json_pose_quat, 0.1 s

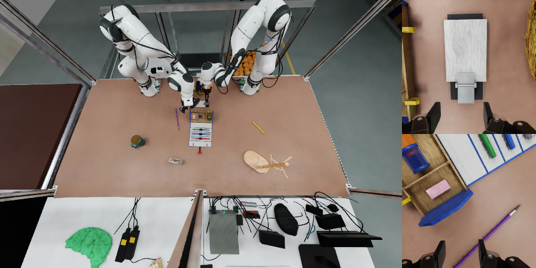R 314 -122 131, 6 -18 -98, 84 -53 15, 45. L 171 73 92, 2 2 -100, -100 7 -2, 57. Camera 859 38 1039, -33 -2 -94, 0 100 -2
{"right": {"position": [0.314, -0.122, 0.131], "rotation": [0.095, 0.874, 0.477, -0.015], "gripper": 0.045}, "left": {"position": [0.171, 0.073, 0.092], "rotation": [0.014, -0.681, 0.732, -0.001], "gripper": 0.057}}

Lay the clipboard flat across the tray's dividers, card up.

{"right": {"position": [0.296, -0.159, 0.128], "rotation": [0.075, 0.907, 0.413, 0.019]}, "left": {"position": [0.171, 0.073, 0.095], "rotation": [-0.002, -0.687, 0.727, 0.001]}}
